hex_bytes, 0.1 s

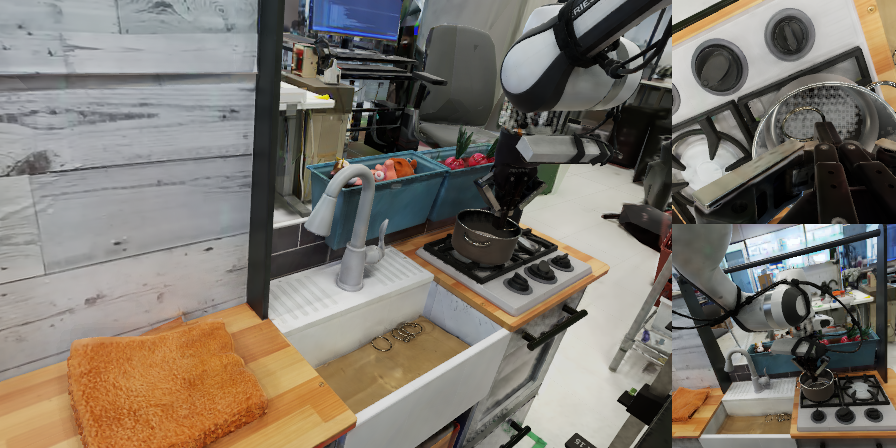R 333 301 694, 5 100 2, -97 5 -25, 2. Camera 519, 6 44 89, 99 -13 0

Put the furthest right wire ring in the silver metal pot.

7FD80184C8088027F6FFF
